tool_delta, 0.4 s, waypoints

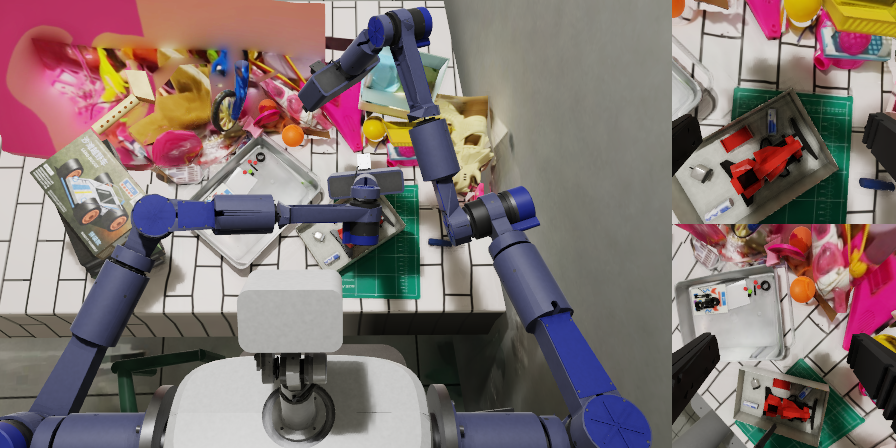R -31 1008 584, -37 92 9, 72 22 66, 66. L 71 1121 450, 6 89 45, 99 -10 7, 81. Camera 1317, 0 96 29, 100 0 0

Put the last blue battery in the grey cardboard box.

done
